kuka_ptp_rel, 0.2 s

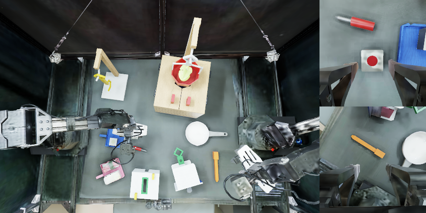R joints 30 -38 40 1 71 -1, -114 -280 212, -14 22 -97, 85 53 -1, 42. L joints 10 10 32 -19 52 114, 8 143 37, -26 1 -97, 4 100 0, 47. Camera -1 1 881, 17 2 -98, 0 -100 -2

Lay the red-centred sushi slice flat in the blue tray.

R: GRIP(41.5)
L: PTP_REL {A1 -0.21, A2 0.83, A3 0.30, A4 -0.33, A5 -1.10, A6 0.27}
L: GRIP(47.6)
